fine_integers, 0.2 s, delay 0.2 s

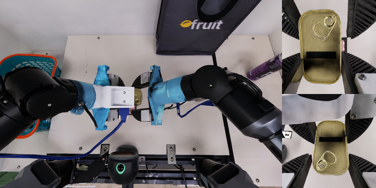R 241 -3 321, 7 63 -77, 100 1 9, 67. L 243 45 329, 20 -35 -91, -97 3 -23, 55. Camera 141 -25 731, 28 1 -96, 1 -100 -1
24053,-311,32137,-18161,-18887,-7405,6689,24325,4533,32871,20340,-21862,6138,5463

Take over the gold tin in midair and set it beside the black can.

24209,-282,32156,-18212,-18814,-7468,1252,24242,4521,32847,20316,-21889,6099,1444
